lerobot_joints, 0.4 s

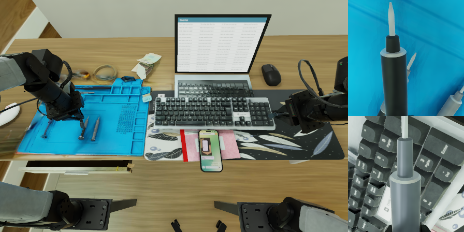R joints -13 75 55 -51 -17 58, 284 -316 126, 38 21 -90, -84 -33 -43, 13. L joints 8 99 66 -57 0 -19, 299 343 57, 1 0 -100, 46 -89 1, 10. Camera 56 -5 551, 45 2 -89, 2 -100 -1
{"right_j1.pos": -13.4, "right_j2.pos": 74.6, "right_j3.pos": 54.9, "right_j4.pos": -50.6, "right_j5.pos": -17.3, "right_j6.pos": 57.6, "right_grip.pos": 14, "left_j1.pos": 8.5, "left_j2.pos": 99.0, "left_j3.pos": 66.4, "left_j4.pos": -57.0, "left_j5.pos": 0.3, "left_j6.pos": -18.8, "left_grip.pos": 10}

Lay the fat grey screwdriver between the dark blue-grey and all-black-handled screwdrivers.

{"right_j1.pos": -3.8, "right_j2.pos": 65.1, "right_j3.pos": 45.9, "right_j4.pos": -36.4, "right_j5.pos": -26.7, "right_j6.pos": 63.0, "right_grip.pos": 0, "left_j1.pos": 13.3, "left_j2.pos": 97.2, "left_j3.pos": 64.2, "left_j4.pos": -56.8, "left_j5.pos": -0.2, "left_j6.pos": 1.8, "left_grip.pos": 0}
